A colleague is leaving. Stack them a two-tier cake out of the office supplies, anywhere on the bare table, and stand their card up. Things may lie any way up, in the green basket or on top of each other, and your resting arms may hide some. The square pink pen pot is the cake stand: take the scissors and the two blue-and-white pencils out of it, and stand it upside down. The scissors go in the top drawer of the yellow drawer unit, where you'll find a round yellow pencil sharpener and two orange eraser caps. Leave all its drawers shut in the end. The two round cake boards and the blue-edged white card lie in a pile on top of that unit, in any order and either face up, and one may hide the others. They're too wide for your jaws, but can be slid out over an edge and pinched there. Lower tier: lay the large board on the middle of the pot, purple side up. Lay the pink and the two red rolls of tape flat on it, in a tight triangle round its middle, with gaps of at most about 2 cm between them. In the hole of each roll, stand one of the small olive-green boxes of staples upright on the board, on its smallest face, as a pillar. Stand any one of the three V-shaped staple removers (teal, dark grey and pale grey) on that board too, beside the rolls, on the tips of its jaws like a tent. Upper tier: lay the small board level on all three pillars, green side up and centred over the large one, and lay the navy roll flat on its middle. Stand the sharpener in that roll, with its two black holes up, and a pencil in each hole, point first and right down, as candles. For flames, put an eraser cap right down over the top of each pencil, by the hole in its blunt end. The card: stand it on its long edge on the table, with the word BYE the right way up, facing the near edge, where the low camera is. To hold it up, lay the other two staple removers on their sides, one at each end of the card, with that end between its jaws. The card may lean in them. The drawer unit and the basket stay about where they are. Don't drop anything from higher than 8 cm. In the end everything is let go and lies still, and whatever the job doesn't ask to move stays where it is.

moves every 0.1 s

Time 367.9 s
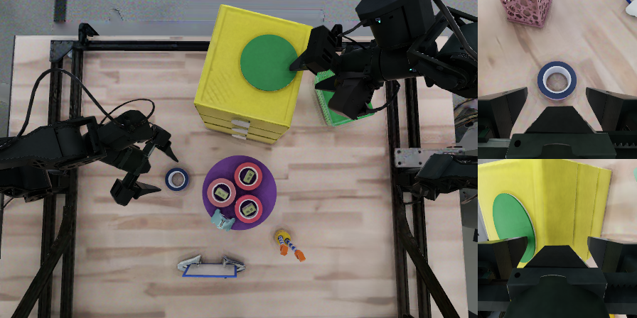C585 R534625301439578515576563482080 L458665253552580469449499414078

R512504497
R507503498
R503503499
R502503499
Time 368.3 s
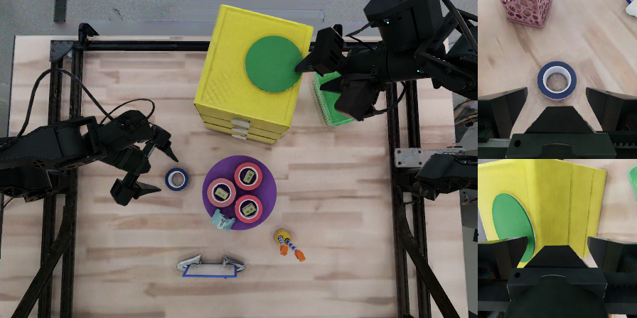C585 R536625301439578515576563482080 L458665253552580469449499414078

R501503500
R501498499
R502492499
R501489499
R500488500
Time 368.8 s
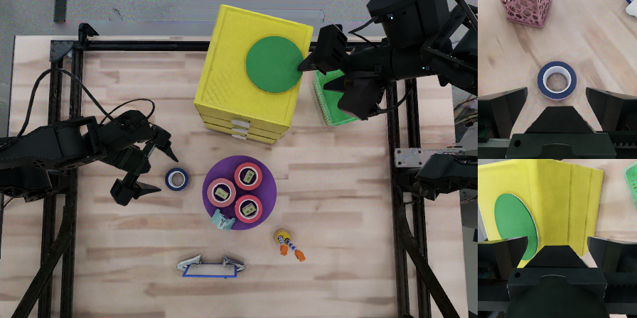C585 R537623301441579514577561481079 L458665253552580469449499414078

R500493500
R500497500
hold
hold
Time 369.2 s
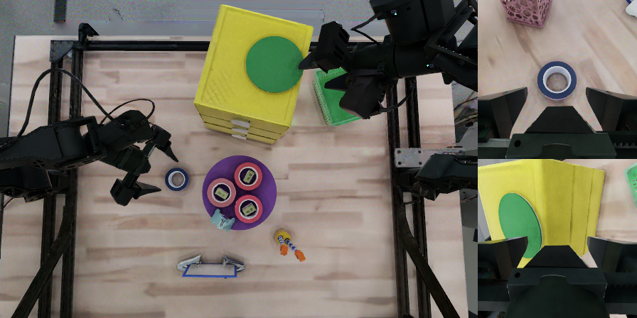C585 R537621301441579514577561481079 L458665253552580469449499414078

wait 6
R495501502
R489502503
R485502504
R485501504
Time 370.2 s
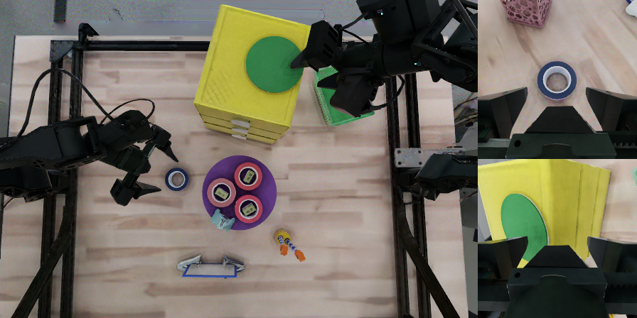C585 R533622302441579514577561481079 L458665253552580469449499414078

R485501504
R485501504
R490504503
R497508501
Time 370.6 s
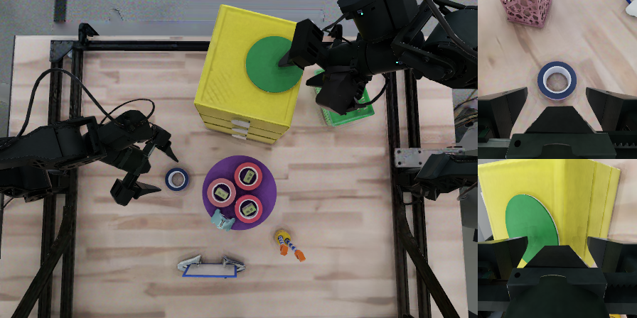C585 R528624303441579514577561481079 L458665253552580469449500414078

R500509500
R500507500
R500505500
R500504500
